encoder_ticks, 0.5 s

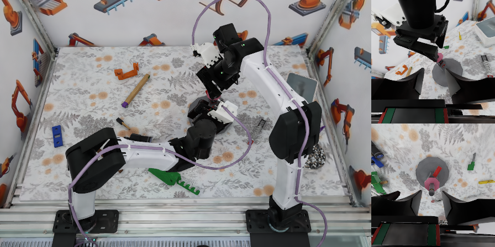R joints 24 113 111 -64 -10 -21, 399 -118 177, 30 31 -90, 74 -68 1, 58. L joints -66 109 63 41 -48 22, 325 -87 184, 95 -29 -7, -29 -87 -41, 59. Camera -177 -3 948, 50 -1 -87, 0 -100 1
2323,3337,3315,1317,1936,1803,58,1296,3288,2760,2519,1498,2300,59

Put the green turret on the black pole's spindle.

2315,3306,3314,1306,1923,1801,59,1296,3288,2760,2519,1498,2300,60
